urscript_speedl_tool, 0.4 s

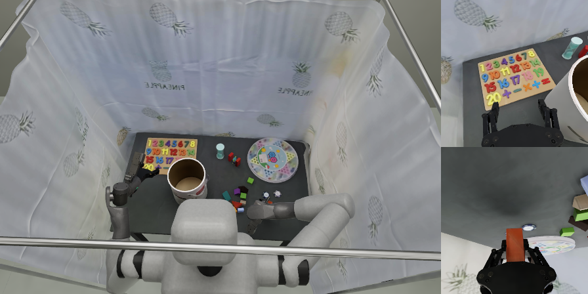R 240 1298 472, 32 84 44, -83 3 56, 29. L -339 1155 605, 23 58 78, 96 1 -29, 72. Camera 1366, 0 85 53, 100 0 0

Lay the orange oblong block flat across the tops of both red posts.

speedl(in_tool([-0.039, 0.046, -0.030, 0.36, 0.46, 0.37]), a=5) # right
rq_move(204) # right
speedl(in_tool([0.000, 0.000, 0.000, 0.00, 0.00, 0.00]), a=5) # left
rq_move(0) # left
